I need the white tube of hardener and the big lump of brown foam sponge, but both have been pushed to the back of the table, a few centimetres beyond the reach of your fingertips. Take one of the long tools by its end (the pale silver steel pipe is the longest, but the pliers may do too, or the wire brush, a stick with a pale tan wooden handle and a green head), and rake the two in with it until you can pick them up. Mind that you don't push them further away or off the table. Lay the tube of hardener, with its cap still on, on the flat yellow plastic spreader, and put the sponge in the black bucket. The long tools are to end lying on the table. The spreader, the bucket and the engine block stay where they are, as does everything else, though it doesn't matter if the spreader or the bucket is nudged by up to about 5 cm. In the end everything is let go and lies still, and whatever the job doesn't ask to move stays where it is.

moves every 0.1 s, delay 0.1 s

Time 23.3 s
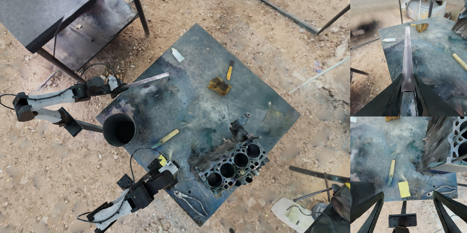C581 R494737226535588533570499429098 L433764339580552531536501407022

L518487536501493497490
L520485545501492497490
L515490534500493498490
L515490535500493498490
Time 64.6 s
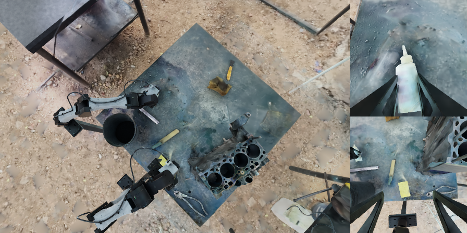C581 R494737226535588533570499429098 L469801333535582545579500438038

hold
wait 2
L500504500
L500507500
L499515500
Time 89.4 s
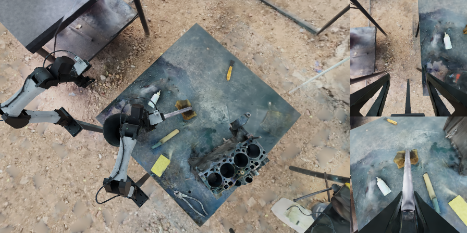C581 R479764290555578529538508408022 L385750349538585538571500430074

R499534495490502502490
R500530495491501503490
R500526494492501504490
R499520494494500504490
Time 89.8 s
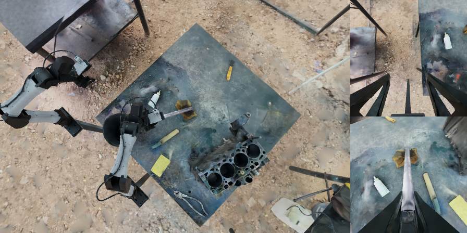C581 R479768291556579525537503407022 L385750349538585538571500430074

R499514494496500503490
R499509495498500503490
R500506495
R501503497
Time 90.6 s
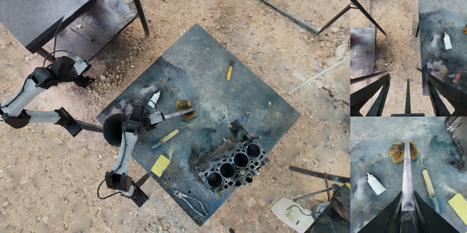C581 R479773290553582522537501407022 L385750349538585538571500430074

R501497500
R501496500
R501496501
R501496501
R500496501
R500497501
R500497501
R506493502502500494490
R510489504504500490490
R514493498506499484490
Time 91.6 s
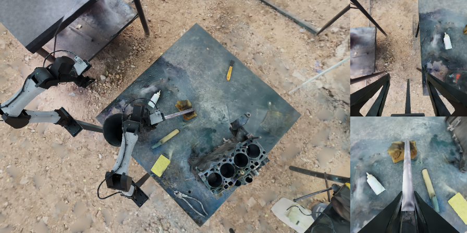C581 R479774290553582521537500407022 L385750349538585538571500430074

R516493493509498478490
R517492484509496475490
R517487478509495473490
R521480471508495476490
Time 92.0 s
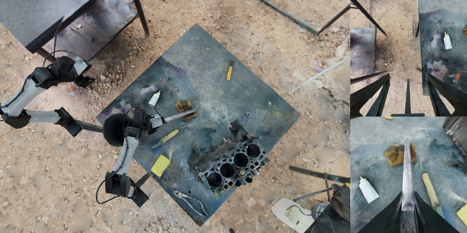C581 R482782287563572529539503408022 L385750349538585538571500430074

R526475465506495479490
R529471467505496481490
R529470469505495484490
R526472470505493486490
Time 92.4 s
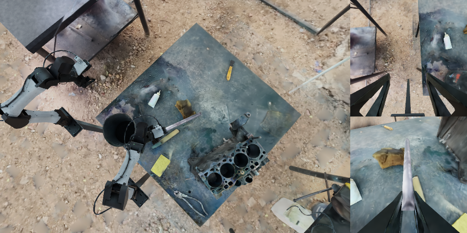C581 R488786275570562535544502410022 L385750349538585538571500430074

R525474469505492488490
R519473480504493489490
R518474483505492489490
R519475483506491489490
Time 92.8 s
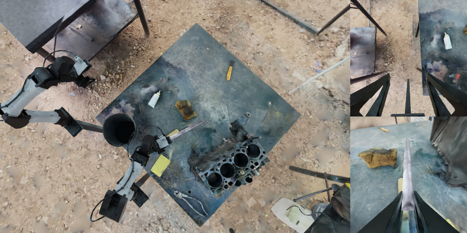C581 R495788262570560539548500412022 L385750349538585538571500430074

R523476475506491489490
R519474483506492490490
R516481489505491490490
R516488492505490490490
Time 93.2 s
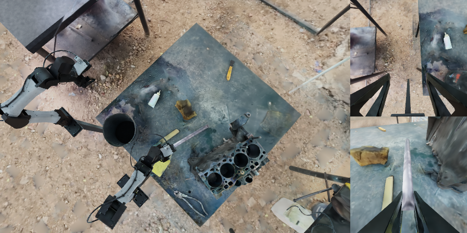C581 R500791251569559542552501414022 L385750349538585538571500430074

R518496487504490491490
R514492492503491492490
R511499501502492493490
R509506507502492494490
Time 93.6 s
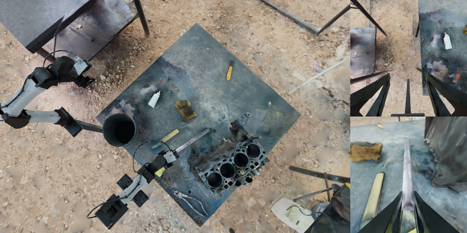C581 R504796244567558546555502417022 L385750349538585538571500430074

R509512506501493495490
R509512504500495495490
R509498507502496493490
R506500506501496494490
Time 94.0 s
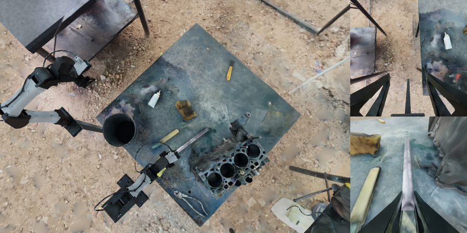C581 R506804244565558548558502419022 L385750349538585538571500430074

R504503505500497495490
R503505505500497496490
R502506504499497496490
R501506502499497497490
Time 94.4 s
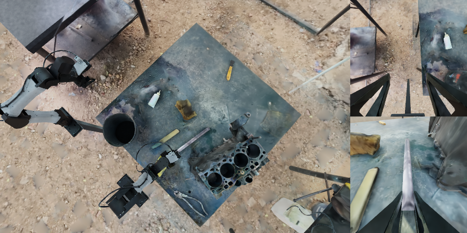C581 R507806244566556550559502419022 L385750349538585538571500430074

R500506502498497497490
R499508501498497498490
R499509501498497498490
R498511501498497498490
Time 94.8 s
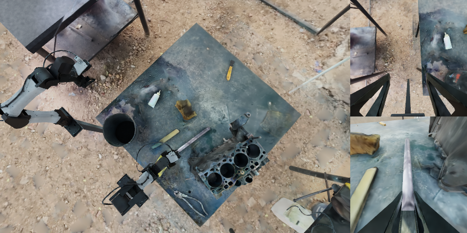C581 R507807245567555550559503419022 L385750349538585538571500430074

R498508500497498499490
R498506500497498499490
R498504500497498499490
R498504500497498499490
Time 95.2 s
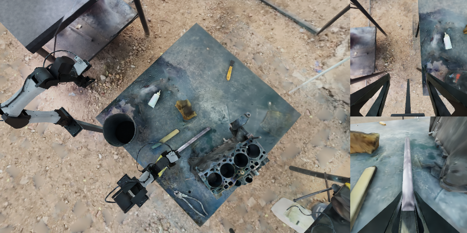C581 R508809245567554551559503419022 L385750349538585538571500430074

R498503500497498499490
R498503500497498499490
R498503500497498499490
R498503500498498499490
R498502501
R498502501
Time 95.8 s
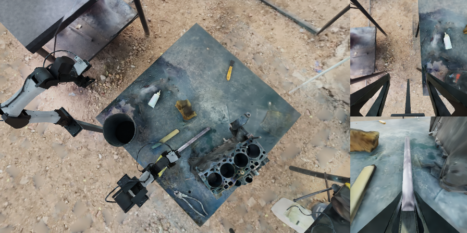C581 R508809244567555550560500420022 L385750349538585538571500430074

R498501501
R498501501
R498500501
hold
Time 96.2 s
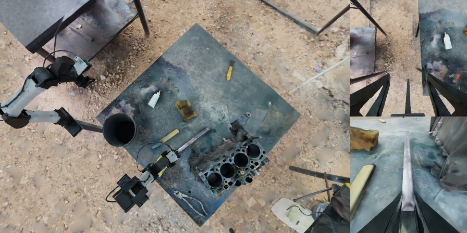C581 R508809244567555550560500420022 L385750349538585538571500430074

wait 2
R499499501501500500538
R500499501501500500538
R502497502501500499528
R505493503
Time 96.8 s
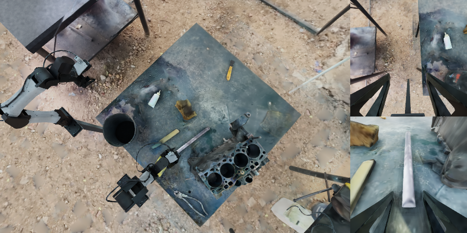C581 R506811244565557550561500421059 L385750349538585538571500430074

R505493502
R505494502
R505494502
R504485502
R503476501500501499500
R502457506501499498539
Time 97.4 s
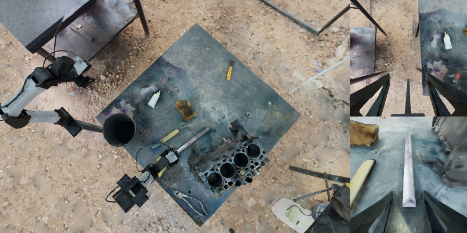C581 R505811243563560549561500421059 L385750349538585538571500430074

R506439515504496495539
R514439532506489493518
R516452543506482493500
R510473535504483496500
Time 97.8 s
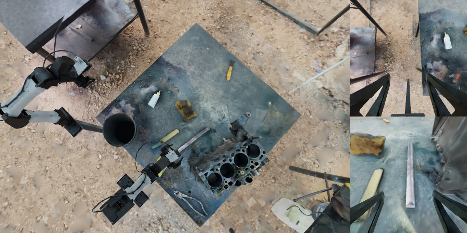C581 R507798247562559552565499424097 L385750349538585538571500430074

R507487535502480498500
R508493538500478499500
R509492531501483499500
R510489533502481498500
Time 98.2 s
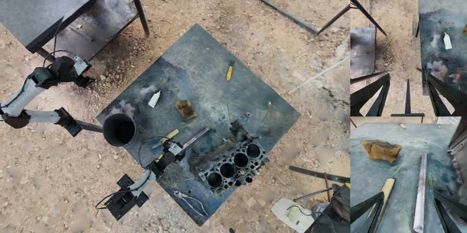C581 R509795258551558564579500438097 L385750349538585538571500430074

R511490537502478498500
R510491530502483498500
R509491531502480498500
R510492533502478499500
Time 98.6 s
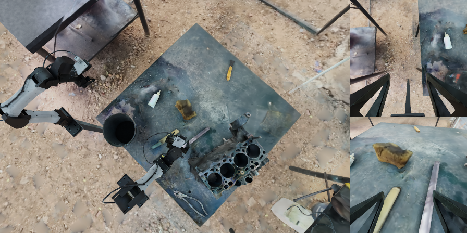C581 R512794268538558572589500454097 L385750349538585538571500430074

R516493537503474498500
R515494536503472497500
R514495532503471497500
R514496529504471497500
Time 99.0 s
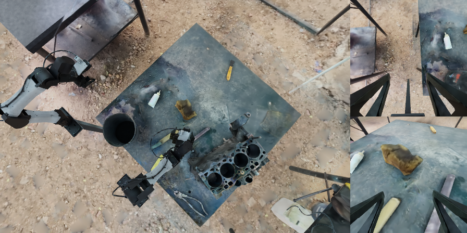C581 R517795279518560578597502476097 L385750349538585538571500430074

R515497525505470496500
R516499521506470496500
R516500518507471495500
R515499515507474495500
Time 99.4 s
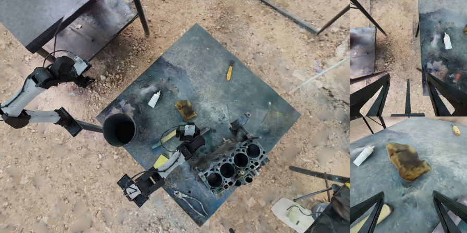C581 R522798286494561579600506503097 L385750349538585538571500430074

R512497512508479494500
R511496510508482494500
R510497508507485495500
R511498507506487496500
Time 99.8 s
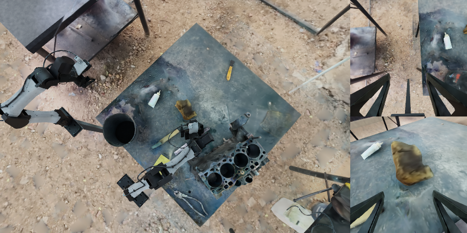C581 R525800289478559578597505524097 L385750349538585538571500430074

R510499505505490497500
R510500505505491497500
R510500504505491498500
R508500503505493498500
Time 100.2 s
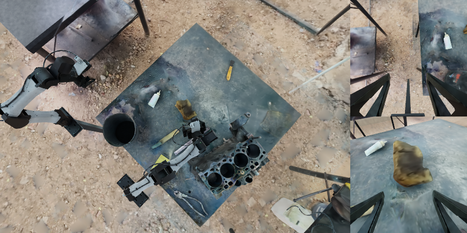C581 R527800291470559575594503534097 L385750349538585538571500430074

R508501503505494498500
R506500502504495499500
R506499502504496499500
R505499500504498499500
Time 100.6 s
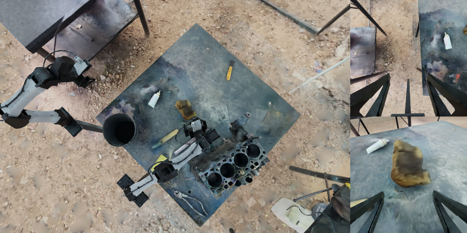C581 R528801292467558574592501540097 L385750349538585538571500430074

R504499500503499500500
R503499499
R504499499
R503500499
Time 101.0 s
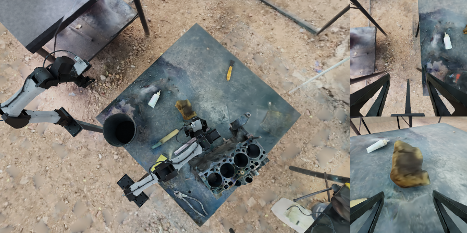C581 R528801292466557575591500542097 L385750349538585538571500430074

hold
hold
hold
hold
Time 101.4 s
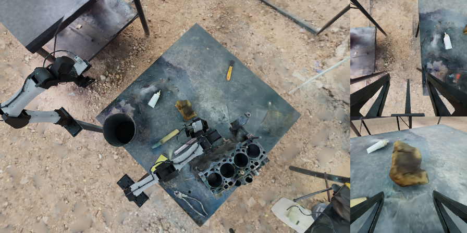C581 R529801291466556575591500541097 L385750349538585538571500430074

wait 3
R498504503
R498507507
R494513512
R492517518
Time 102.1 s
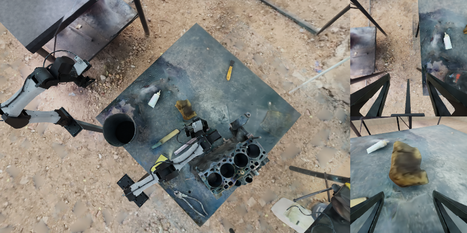C581 R530801292466556576591499541097 L385750349538585538571500430074

R487515522
R482514523498500503500
R483513520497500504500
R485512515496501504500
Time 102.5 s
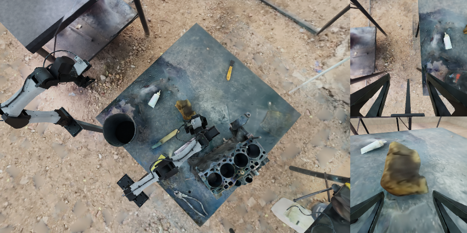C581 R528803298467554577591496542097 L385750349538585538571500430074

R489512512496501504500
R492508512497502502500
R493506512
R493504510
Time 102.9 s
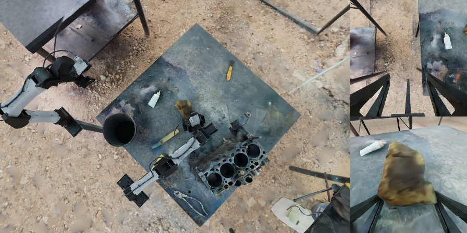C581 R526805302465554577591499542097 L385750349538585538571500430074

R492505509497501501500
R492505510497501501500
R493505509
R494505508
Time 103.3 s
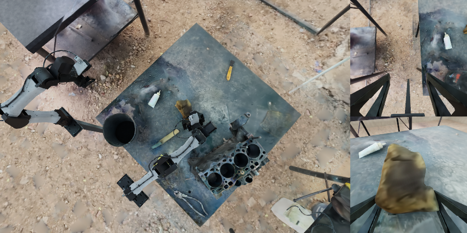C581 R524805304465554576591500542097 L385750349538585538571500430074

R496504506
R497504505
R497504504
R497504504
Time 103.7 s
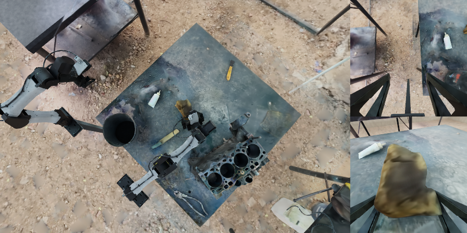C581 R524806304465554576591500541097 L385750349538585538571500430074

R497503503
R497503502
R499503500
R500502499
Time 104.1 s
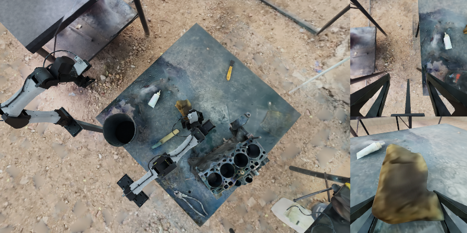C581 R523806305466556576591500541097 L385750349538585538571500430074

hold
hold
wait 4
R500501499500500500460
R500501499500500500460
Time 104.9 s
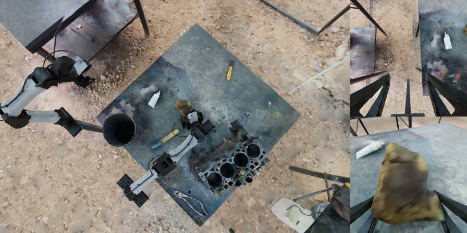C581 R523806305466556576591500541090 L385750349538585538571500430074

R500500499500500500460
R500500499500500500460
R500499499500500500460
R499490500
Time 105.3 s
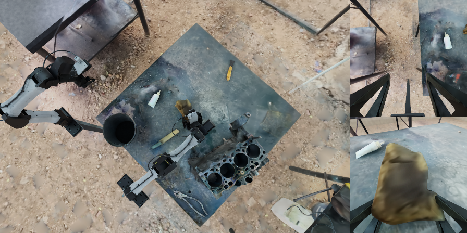C581 R523807305466556576591500541082 L385750349538585538571500430074

R498480500
R496462498500501500490
R495443497
R489426493500503496490
R484412491502504493490
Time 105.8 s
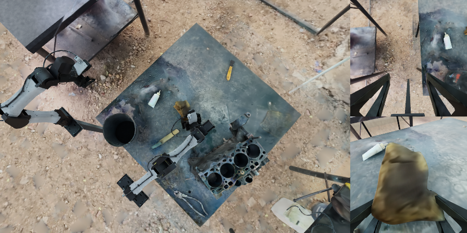C581 R520803303464558573591508540082 L385750349538585538571500430074

R487423494504503493490
R481428492503504493490
R473439485500505496490
R463440478498506497490
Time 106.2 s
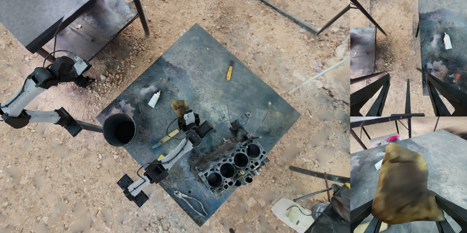C581 R515785299468559574593504537082 L385750349538585538571500430074

R460431478499506495490
R455429478499506494490
R452435477498506494490
R455449478497506495490
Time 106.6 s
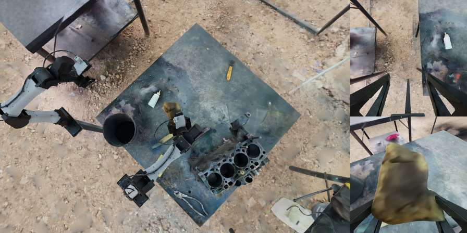C581 R499767291474563573595503532082 L385750349538585538571500430074

R460460479497506496490
R465468480496506497490
R476476486497505498490
R476475487498505497490
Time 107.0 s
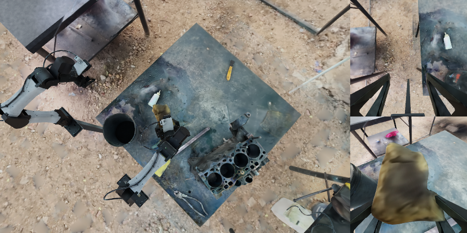C581 R488760285477567571596503528082 L385750349538585538571500430074

R471474484498505497490
R463470481497504497490
R473471486500503496490
R474472486500504496490
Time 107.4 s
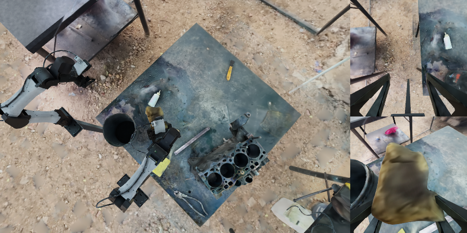C581 R478755281479570568597503526082 L385750349538585538571500430074

R471477483498505497490
R464475481496505497490
R474475485499504497490
R475476485499505497490
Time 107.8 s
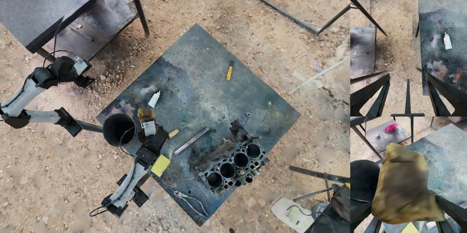C581 R468751277481574565597503524082 L385750349538585538571500430074

R472480484497506497490
R463479482496505497490
R475480486498505496490
R476483486498506496490
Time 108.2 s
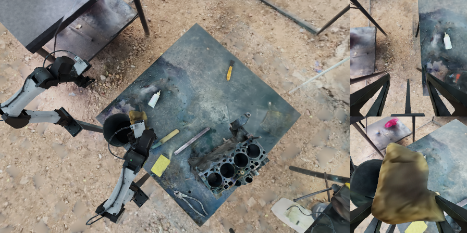C581 R457747274483577561597503523082 L385750349538585538571500430074

R472485486496507496490
R464484484495506496490
R477482488498506496490
R479482491499507495490
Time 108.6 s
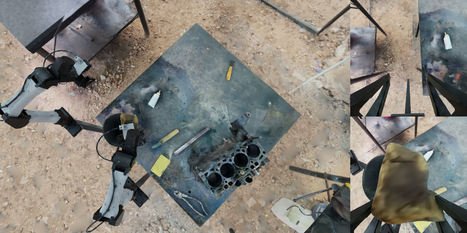C581 R445748270484584553597504522082 L385750349538585538571500430074

R477482492498507495490
R472482492498507496490
R478481495500507496490
R490483498502507497490
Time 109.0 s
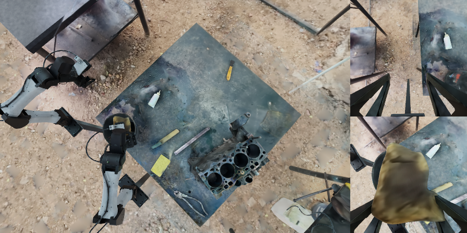C581 R435748266487588545598503520082 L385750349538585538571500430074

R494485500502507497490
R493486500501506497490
R490487500501504497490
R492487501501504498490
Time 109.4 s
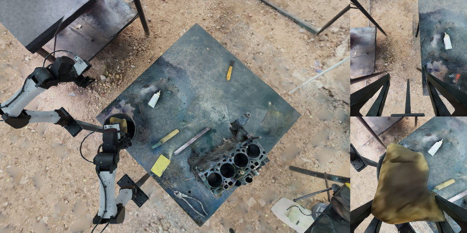C581 R429748265490590542598503517081 L385750349538585538571500430074

R495486501502504498490
R495486501503503498490
R494486501503503498490
R494486500502503498490
